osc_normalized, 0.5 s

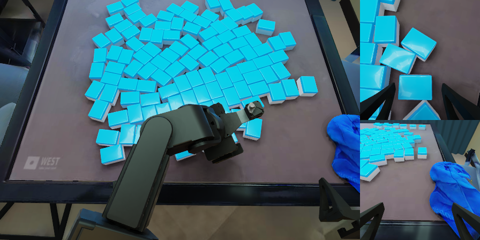R 442 -231 69, 92 -1 -38, -1 -100 1, 99. L 559 -2 38, 18 -55 -81, -95 -31 0, 68. Camera 418 111 485, 37 0 -93, -1 -100 -1

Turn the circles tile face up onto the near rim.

[0.000, 0.000, 0.000, 0.000, 0.000, 0.000, -0.98, -0.002, -0.006, -0.107, 0.001, 0.002, 0.000, -0.39]
